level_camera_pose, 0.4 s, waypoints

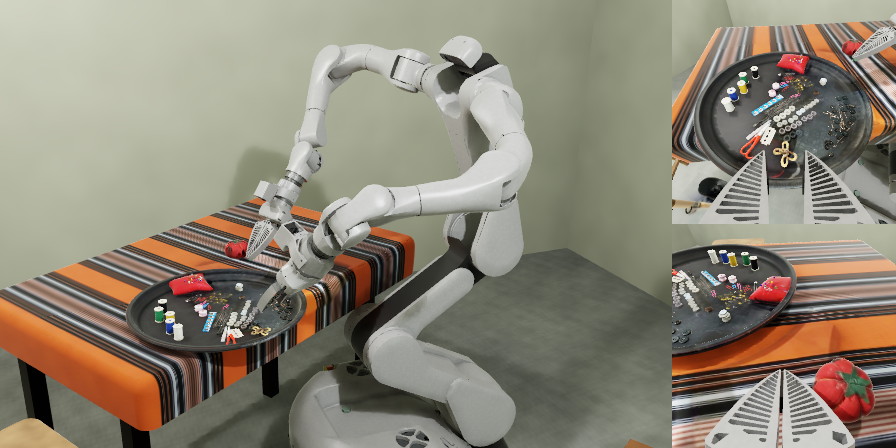R -244 795 1919, -47 74 -47, -71 0 71, 0. L -145 725 1470, -49 74 46, 69 0 73, 47. Camera 826, 0 34 94, 100 0 0
R439699730453574453429500571000 L464681617451574546569500573047

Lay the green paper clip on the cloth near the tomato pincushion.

R439701730453574452429500571001 L464681617451574546569500573048
